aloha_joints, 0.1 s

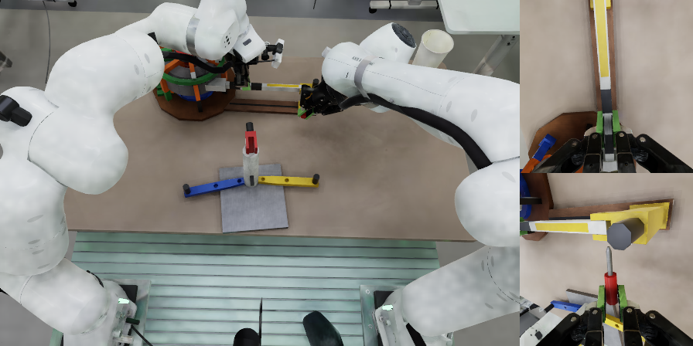R joints 21 0 2 -131 42 137 -3, 483 -120 106, 2 49 -87, -3 -87 -49, 14. L joints -30 22 0 -96 -10 122 69, 570 42 109, -1 -15 -99, -100 3 1, 12. Camera -150 0 1036, 44 0 -90, 2 -100 1
[-0.528, 0.379, 0.002, -1.671, -0.167, 2.131, 1.208, 0.15, 0.368, -0.008, 0.033, -2.295, 0.730, 2.387, -0.050, 0.17]

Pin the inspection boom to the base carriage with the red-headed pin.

[-0.528, 0.379, 0.002, -1.671, -0.167, 2.131, 1.208, 0.00, 0.370, -0.006, 0.035, -2.290, 0.733, 2.388, -0.050, 0.00]
